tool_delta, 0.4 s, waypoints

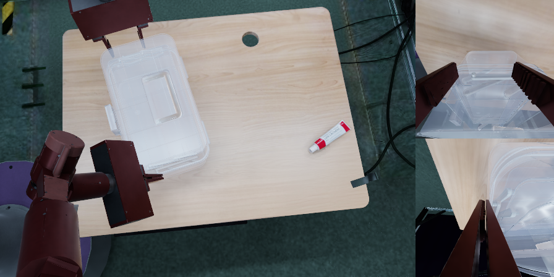R -117 814 118, 45 87 19, -31 -5 95, 0. L -202 812 448, 7 98 -21, 95 0 31, 73. Camera 946, 0 97 25, 100 0 0

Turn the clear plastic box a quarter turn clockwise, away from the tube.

R512516493504499508500 L506513498502499508499
